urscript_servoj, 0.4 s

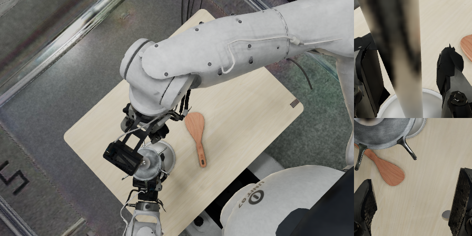R joints 34 -78 -12 -80 25 -37 68, 386 78 450, -9 38 -92, 97 23 0, 61. L joints 108 -68 -82 -105 88 -34 11, 341 115 179, 65 -74 -19, -76 -65 -5, 41. Camera 298 52 1082, 9 -9 -99, -69 -72 0
servoj([0.5956, -1.3686, -0.2154, -1.3955, 0.4344, -0.6514, 1.1915]) # right
rq_move(126) # right
servoj([1.8860, -1.1929, -1.4294, -1.8281, 1.5424, -0.5979, 0.1917]) # left
rq_move(167) # left

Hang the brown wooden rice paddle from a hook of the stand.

servoj([0.6141, -1.1469, -0.2276, -1.5979, 0.4022, -0.6116, 1.1498]) # right
rq_move(122) # right
servoj([1.8942, -1.1875, -1.4366, -1.8373, 1.5367, -0.6001, 0.1985]) # left
rq_move(114) # left
